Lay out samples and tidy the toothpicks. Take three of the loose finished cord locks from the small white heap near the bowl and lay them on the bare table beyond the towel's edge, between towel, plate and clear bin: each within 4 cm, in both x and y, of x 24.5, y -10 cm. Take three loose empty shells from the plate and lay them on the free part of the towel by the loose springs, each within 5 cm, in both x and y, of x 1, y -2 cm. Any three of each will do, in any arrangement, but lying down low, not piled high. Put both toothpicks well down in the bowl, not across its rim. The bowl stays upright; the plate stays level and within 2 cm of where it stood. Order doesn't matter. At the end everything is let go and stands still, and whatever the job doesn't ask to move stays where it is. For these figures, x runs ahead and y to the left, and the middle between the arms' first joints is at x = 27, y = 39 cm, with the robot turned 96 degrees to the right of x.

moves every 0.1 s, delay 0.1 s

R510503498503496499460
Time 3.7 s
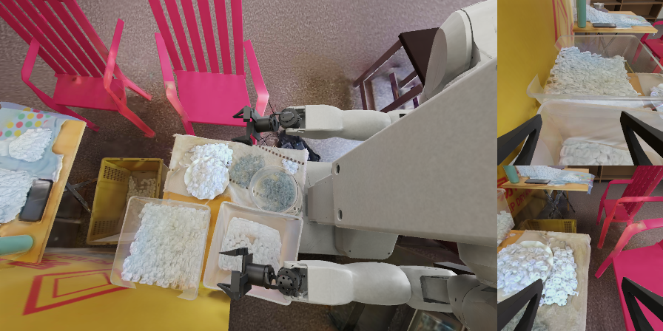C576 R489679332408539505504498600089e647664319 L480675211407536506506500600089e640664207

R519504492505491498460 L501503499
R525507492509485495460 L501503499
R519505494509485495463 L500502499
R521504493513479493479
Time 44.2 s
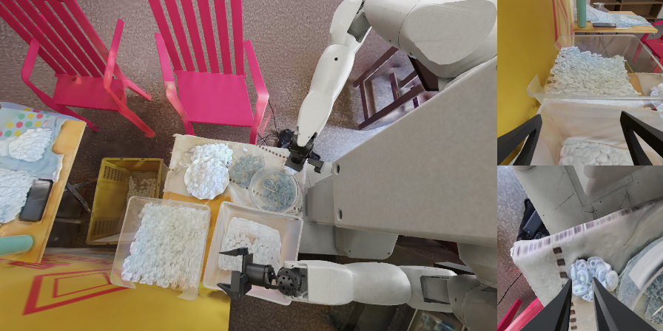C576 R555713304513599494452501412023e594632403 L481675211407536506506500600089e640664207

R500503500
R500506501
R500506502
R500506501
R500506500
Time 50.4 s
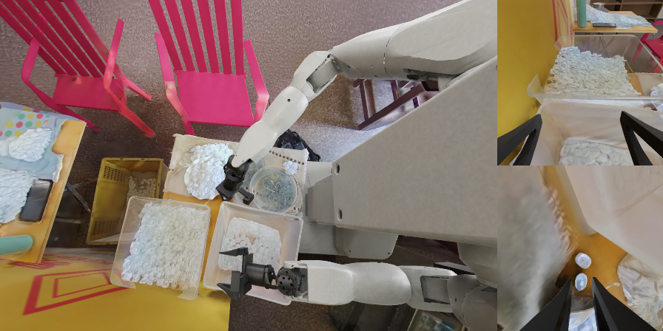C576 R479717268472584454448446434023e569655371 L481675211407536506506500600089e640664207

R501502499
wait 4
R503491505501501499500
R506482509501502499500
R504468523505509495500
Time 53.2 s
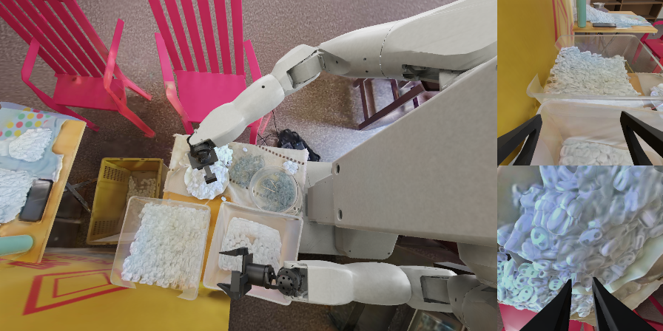C576 R459709304491600496408490463023e552648369 L481675211407536506506500600089e640664207

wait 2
R499502501
R498505501
R498505501
R499506500
R500507499
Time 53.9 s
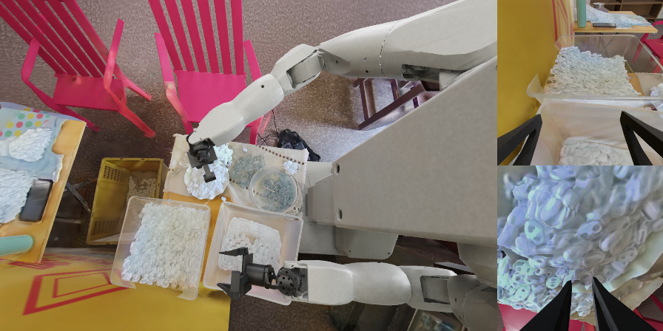C576 R458710305491600496407490464023e552648369 L481675211407536506506500600089e640664207

R500506500
R501507499
R501507497
R501506497
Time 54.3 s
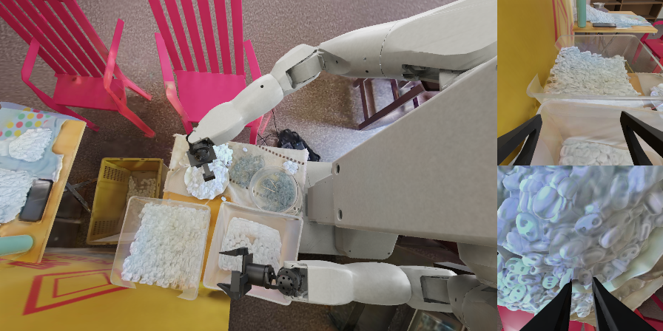C576 R457711307490599497407490465023e552648369 L481675211407536506506500600089e640664207

R500504497
R501504497
R501503497500499500477
R501502497500499500477
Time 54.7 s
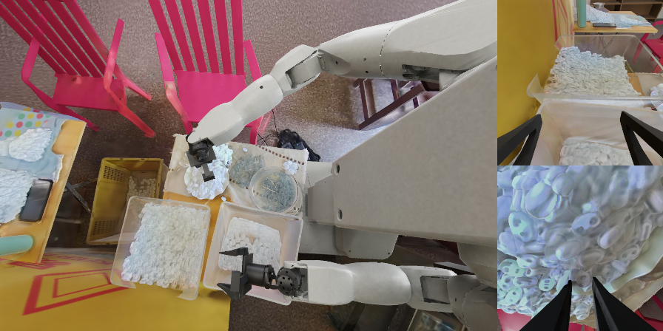C576 R456712307490599496407489465018e552648368 L481675211407536506506500600089e640664207

R501502497500499500488
R501502497500500500488
R502502497500500499488
R502499498
R501495499
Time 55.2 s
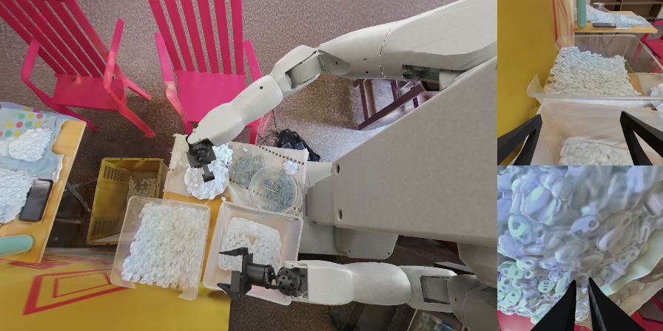C576 R456713306490599496407489464013e552648368 L481675211407536506506500600089e640664207

R500494500
R500493501
R500491500
R500490500
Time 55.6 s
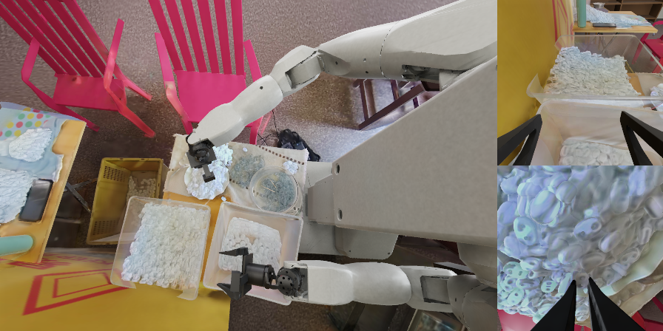C576 R457712306491600496407490464013e552648368 L481675211407536506506500600089e640664207

R499490500
R499491502
R500494502
R500496502
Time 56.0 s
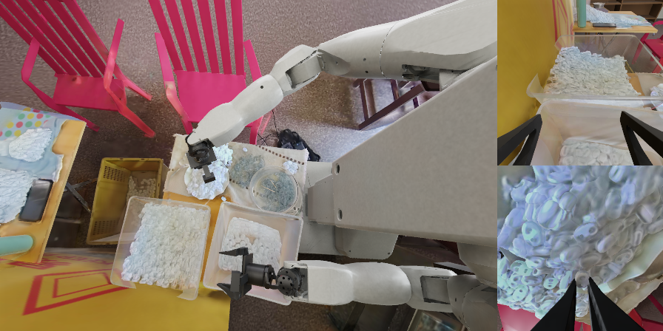C576 R457710305491600496407490463013e551648368 L481675211407536506506500600089e640664207

R500497502
R499498502
R499498502
R500498502
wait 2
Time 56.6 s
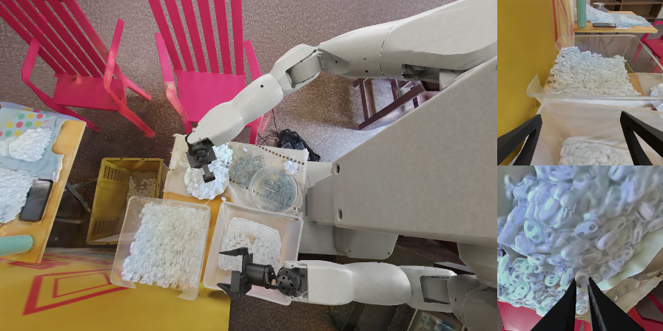C576 R457709305491600496407490464013e551647369 L481675211407536506506500600089e640664207

hold
hold
R508493504
R517487509500499499490
R537488523501497498490
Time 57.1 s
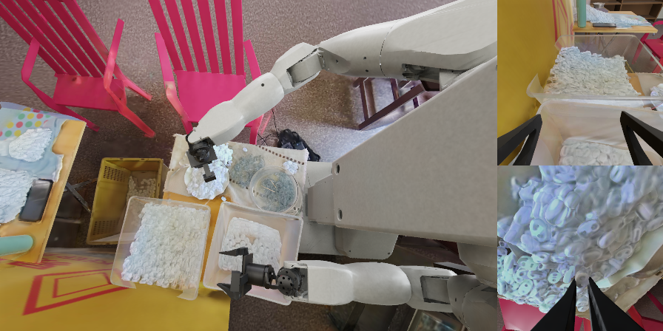C576 R458708305491600496407490464013e551647370 L481675211407536506506500600089e640664207

R552495535502496497490
R567504543503495495490
R569508545504494494490
R560517537503495495490e539480539
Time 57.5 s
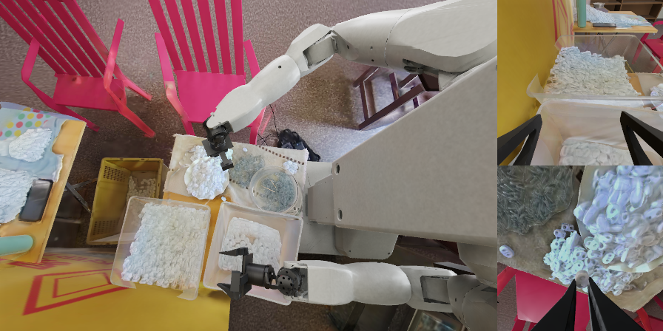C576 R477703317494600497409494458013e564642385 L481675211407536506506500600089e640664207

R549524530502496496490e532483529
R531529519502497497490
R517528511502498498490
R506524501
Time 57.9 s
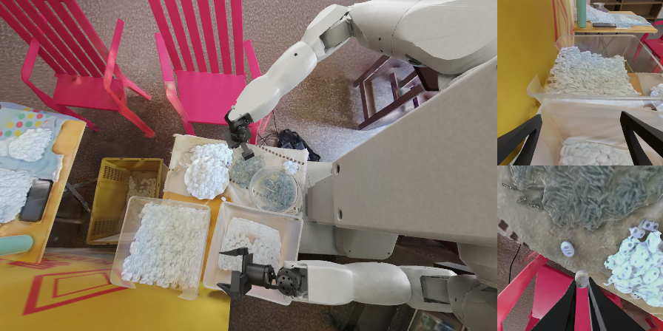C576 R494712327500600500411500454013e576637396 L481675211407536506506500600089e640664207

R501520500
R499514499
R500512498
R500507498500499500514
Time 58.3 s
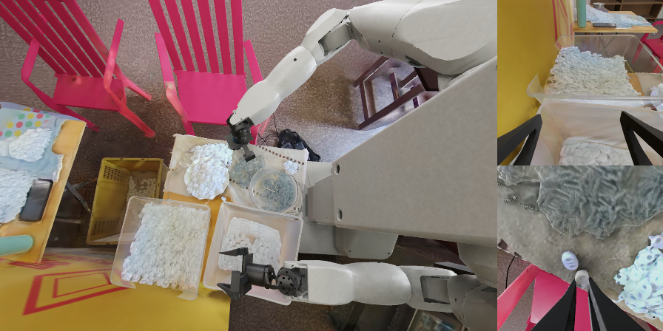C576 R495718328500600501411501453013e577638394 L481675211407536506506500600089e640664207

R501504498500499500511
R500501499500500500510
hold
hold
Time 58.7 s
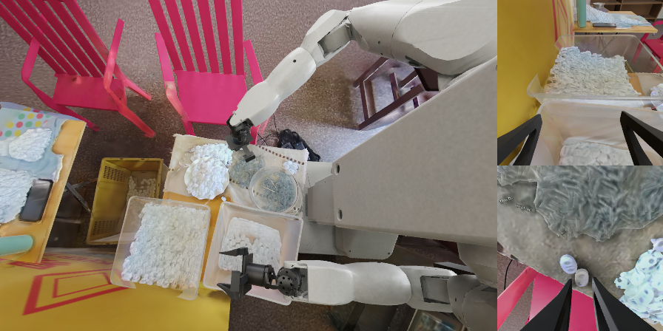C576 R495719328500600501412501453023e577639394 L481675211407536506506500600089e640664207

hold
R500490499499501500500
R501478499
R515466493495505499509
R525458490492509498509
R541471487490511497505
